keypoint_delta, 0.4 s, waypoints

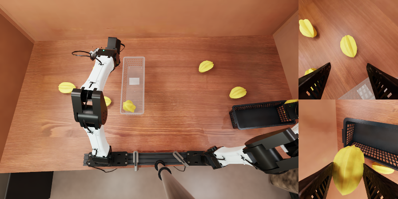R 646 717 195, 38 86 35, -89 44 -13, 62. L -256 780 437, -46 84 27, 59 6 81, 86. Camera 896, -2 95 31, 100 2 0

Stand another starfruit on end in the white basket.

R502494502492500507505494510 L490525517465481513510508479
